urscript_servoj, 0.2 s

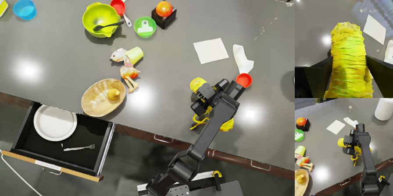R joints -49 112 105 -56 -24 -74, 357 -311 118, 57 -5 -82, 41 -85 33, 60. Camera 144 11 1011, 27 -6 -96, -22 -98 0
servoj([-0.8620, 1.9529, 1.8245, -0.9846, -0.4123, -1.2981])
rq_move(79)

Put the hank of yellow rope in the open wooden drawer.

servoj([-0.8497, 1.9213, 1.7867, -0.9730, -0.4054, -1.2898])
rq_move(200)
